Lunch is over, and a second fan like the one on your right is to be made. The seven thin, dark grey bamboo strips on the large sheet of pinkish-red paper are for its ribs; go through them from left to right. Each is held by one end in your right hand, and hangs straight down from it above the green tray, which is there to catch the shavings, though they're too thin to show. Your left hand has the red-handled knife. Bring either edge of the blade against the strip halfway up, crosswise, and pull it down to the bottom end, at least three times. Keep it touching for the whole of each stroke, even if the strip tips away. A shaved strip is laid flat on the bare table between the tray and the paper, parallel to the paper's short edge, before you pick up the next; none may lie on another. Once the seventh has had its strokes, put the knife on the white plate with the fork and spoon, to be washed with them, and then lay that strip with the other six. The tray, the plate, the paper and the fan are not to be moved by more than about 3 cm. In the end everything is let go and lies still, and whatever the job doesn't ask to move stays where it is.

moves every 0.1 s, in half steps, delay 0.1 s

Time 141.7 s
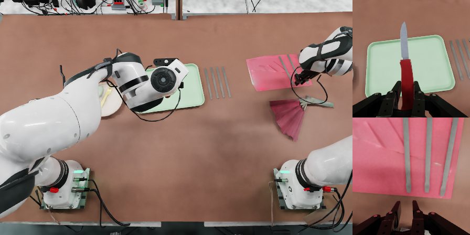C569 R659747391501600497597500526025e637596314 L487706364499589546600501502027e409596263

R500514520505502502500
R499514518505502502500
R499514518505502502500
R500512515
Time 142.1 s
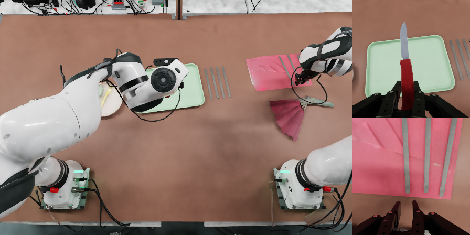C569 R659747392501600498597500525025e637596315 L487706364499589546600501502027e409596263

R498510512
R498506510
R500500509
R501498506
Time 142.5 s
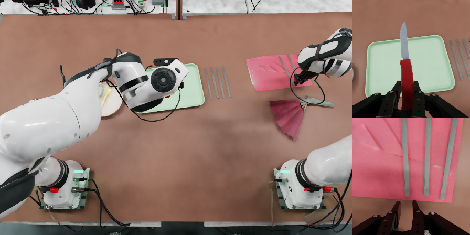C569 R659749393500600500597500525025e637597316 L487706364499589546600501502027e409596263

R502496504
hold
hold
R498498496
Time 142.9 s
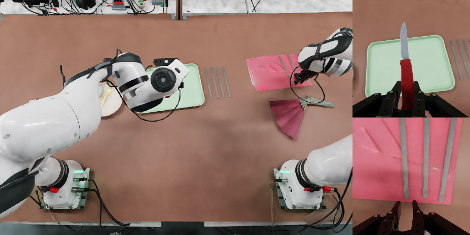C569 R659749394500600500597500525025e637598317 L487706364499589546600501502027e409596263

R498498496
R498498496
R498498496
R498498496
R498498496
R498498496
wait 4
R496506506
R495514513
R494524520501502497500
R494530527
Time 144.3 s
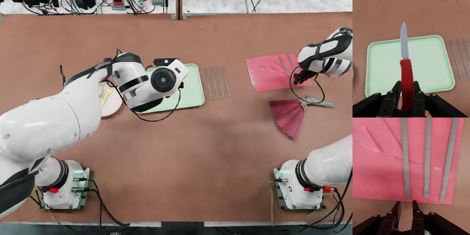C569 R659749394500600500597500525025e637598317 L487706364499589545600501502027e409596263

R497536528
R498536529
R500536524
R501534522
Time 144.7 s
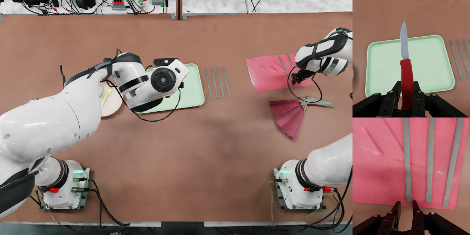C569 R658752396500600499597501526025e637600320 L487706364499589545600501502027e409596263

R502534519
R503528516
R505526515
R504524514
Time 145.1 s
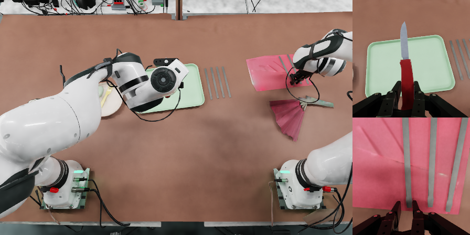C569 R657755396500600498597500525025e636601322 L487706364499589545600501502027e409596263

R504520514
R504516514
R506514513
R506512513
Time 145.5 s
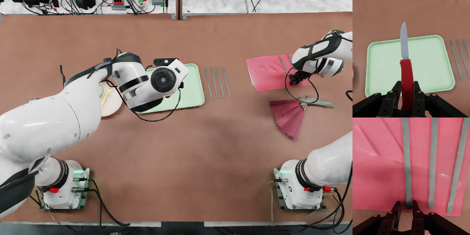C569 R657756397500600499597500525025e636602324 L487706364499589545600501502027e409596263

R505510511
R503508507
R502506504
hold
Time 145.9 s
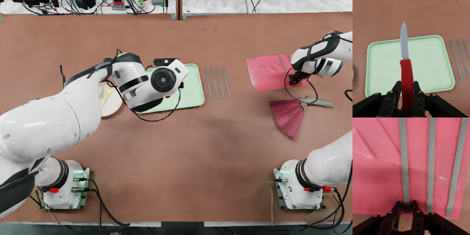C569 R658757398501600500597499525025e636603325 L487706364499589545600501502027e409596263

hold
hold
hold
R499500498500500500475
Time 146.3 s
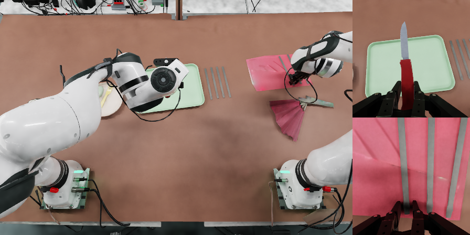C569 R658757398501600500597499524025e636603325 L487706364499589545600501502027e409596263

R499500498500500500475
R499500498500500500476
R500502496500500500488
R501500497500500500488
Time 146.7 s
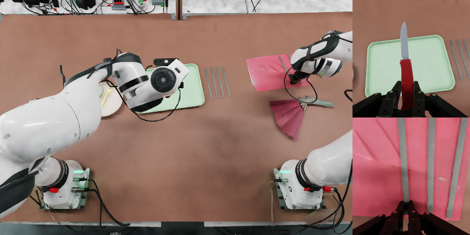C569 R658757399501600500597499524011e636603325 L487706364499589545600501502027e409596263

R500500496500500500488
R498480496
R497460497
R482418495488508507490
R468378492477516517490
R443348490468524523490
R429336492465528526490
R411348486464530529490
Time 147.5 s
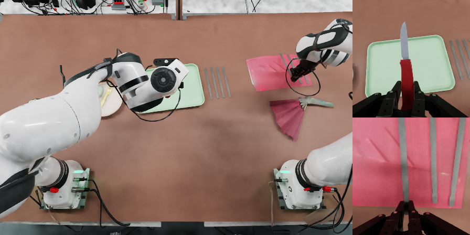C569 R652745398493599490599509514011e636600320 L487706364499589545600501502027e409596263

R397366484464530529490
R382388484463530529490
R373402483462530528490
R378418486465526524490
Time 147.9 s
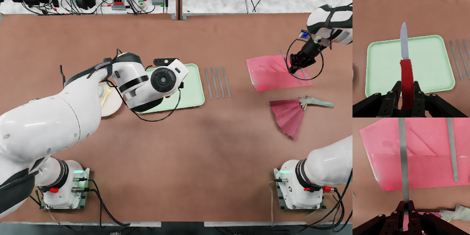C569 R638726396475593475597525495011e636596315 L487706364499589545600501502027e409596263

R390432489468522521490
R402442490471520519490
R434460494478514514490
R437466495478514514490
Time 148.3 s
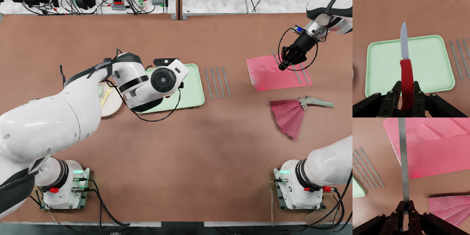C569 R621717394461585466592534479011e635596315 L487706364499589545600501502027e409596263

R430464494476516515490
R414458494472518516490
R435466496479512511490
R430466495480512513490
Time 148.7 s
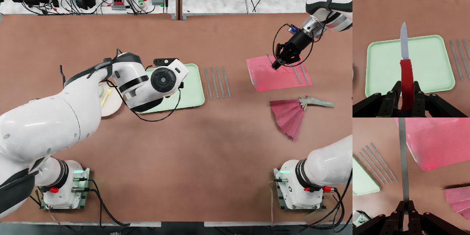C569 R611713393451578462586539467011e635597317 L487706364499589545600501502027e409596263

R423464494478514514490
R411460491473516518490
R405460491471516519490
R403460492471516519490
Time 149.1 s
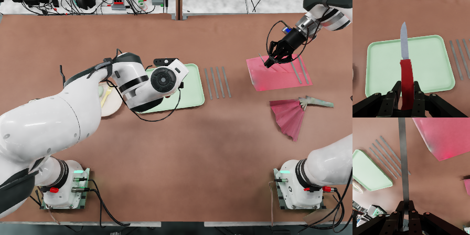C569 R600709392441570460580542456011e634598318 L487706364499589545600501502027e409596263

R401462493470518517490
R430472494479512511490
R429472492479510511490
R424470490476512515490
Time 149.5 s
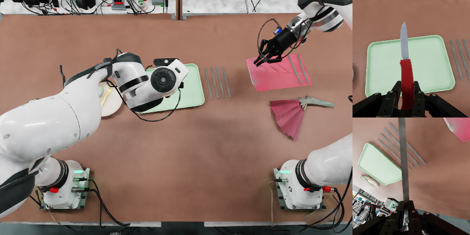C569 R587705392432560458571543445011e633599320 L487706364499589545600501502027e409596263

R410466489473516518490
R402468486471516519490
R401470482471516519490
R399472479471516519490
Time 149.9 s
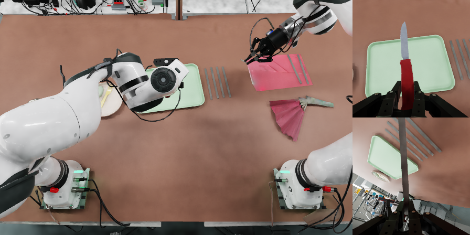C569 R574702392423549459562542433011e632601321 L487706364499589545600501502027e409596263

R430478480478510514490
R430478480478512514490
R425476483478514514490
R410472483475516517490
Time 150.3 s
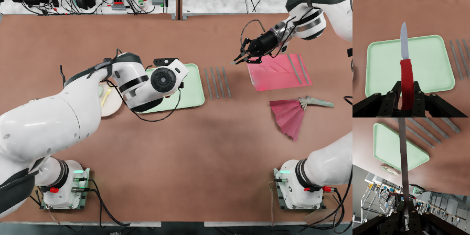C569 R562699391416537461553539424011e630602322 L487706364499589545600501502027e409596263

R431480482481510511490
R427486482481512511490
R422486486479514511490
R409484485476518515490
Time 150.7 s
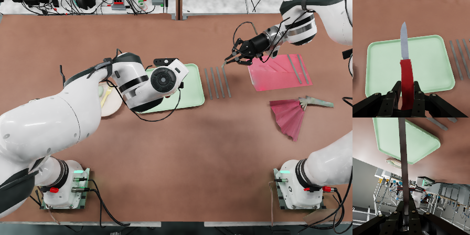C569 R551696390411527464544535417011e628602323 L487706364499589545600500502027e409596263

R430490485481512511490
R427492484481512511490
R422488486480514513490
R409486487476518515490
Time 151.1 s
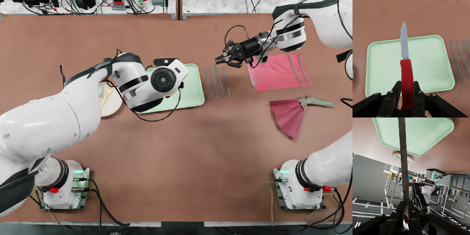C569 R540695389406516470534529411011e626603324 L488706364499589545600500502027e409596263

R430490485482512510490
R425494483481512511490
R420490487480514513490
R409488487476516515490
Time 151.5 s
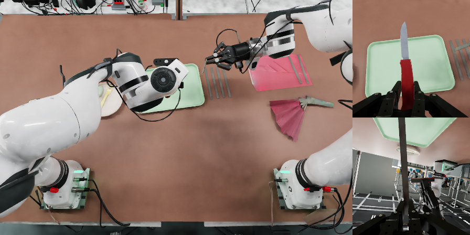C569 R528693388403506477524523406011e624604324 L488706364499589545600501502027e409596263

R430494485482510510490
R427496484482512510490
R425492487481514512490
R423490488480514513490
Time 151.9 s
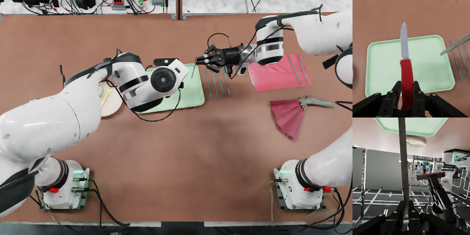C569 R517693388401497484515515402011e621605326 L488706364499589545600501502027e409596263

R427494484483510512490
R437496486484508509490
R450496489488508507490
R457496492490506507490
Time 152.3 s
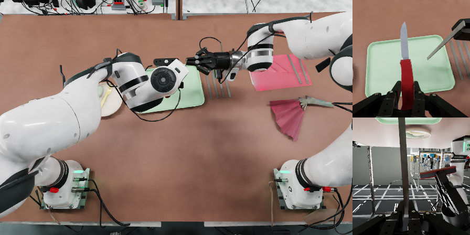C569 R507692386401490492507506400011e618607327 L488706364499589545600501502027e409596263

R464496492493504505490
R468496492495504504490
R469496494495504504490
R468496492495504504490
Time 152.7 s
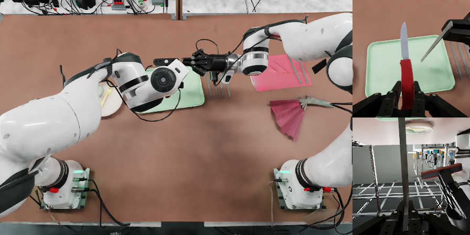C569 R503692386401487496504502400011e616608328 L488706364499589545600501502027e409596263

R468496492
R470496491497502503490
R477496493
R482496493
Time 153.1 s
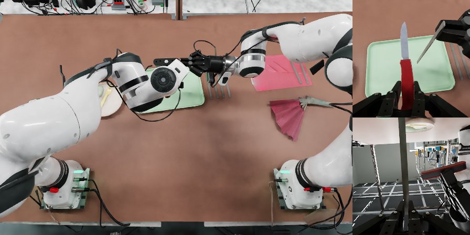C569 R501692386401485498502499400011e615609328 L488706364499589545600501502027e409596263

R487496495
R487496495
R487496495
R487496495
R487496495
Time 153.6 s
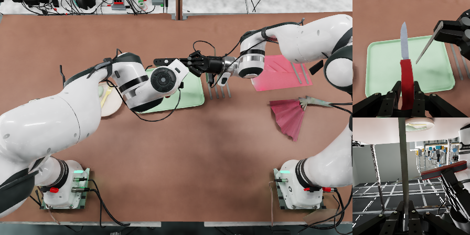C569 R500692386401484499501498400011e615609328 L488706364499589545600501502027e409596263

R490496498
R496498500
hold
R503502503
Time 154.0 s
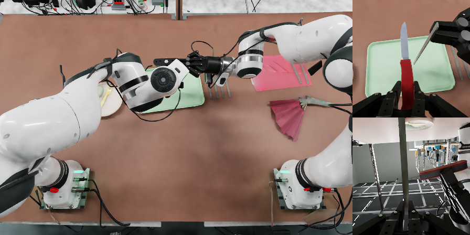C569 R498691385401484498502499400011e614609328 L488706364499589545600501502027e409596263

R503502503
hold
hold
hold
